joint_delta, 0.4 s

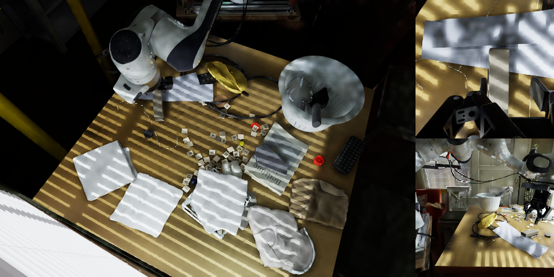R joints -9 58 -29 -63 14 98 -39, 590 -337 105, -37 -1 -93, -10 99 3, 56. Camera 1143 -170 834, -45 1 -89, 1 100 0

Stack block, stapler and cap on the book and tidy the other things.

R500522500538497499507501
